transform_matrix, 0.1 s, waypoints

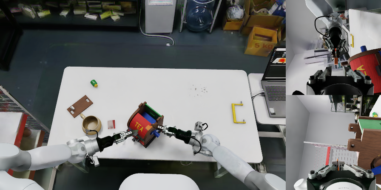R 461 -27 220, 25 96 14, 14 11 -98, 4. L 426 53 223, 39 -92 -6, 13 12 -98, 29. Camera 48 -13 1338, 46 3 -89, 3 -100 -2
right matrix: 0.958 0.136 0.253 0.461 -0.268 0.110 0.957 -0.027 0.102 -0.985 0.142 0.220; gripper: 0.004
left matrix: -0.912 0.128 0.389 0.426 -0.375 0.122 -0.919 0.053 -0.165 -0.984 -0.064 0.223; gripper: 0.029

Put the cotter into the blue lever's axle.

right matrix: 0.958 0.123 0.258 0.459 -0.272 0.108 0.956 -0.029 0.090 -0.986 0.137 0.214; gripper: 0.000
left matrix: -0.912 0.123 0.391 0.424 -0.378 0.117 -0.918 0.050 -0.159 -0.985 -0.060 0.221
